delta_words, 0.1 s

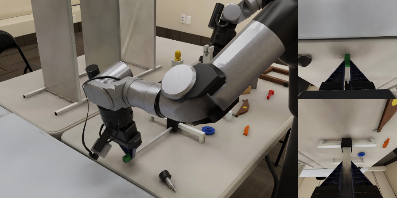R 219 529 1155, -30 89 -34, 76 1 -65, 24. L -59 617 831, 14 98 17, -76 -1 65, 16. Camera 640, 0 45 89, 100 0 0

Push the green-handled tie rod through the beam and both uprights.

R right 0 tipaway 0 close 24 L right 6 away 7 tipaway 0 close 16
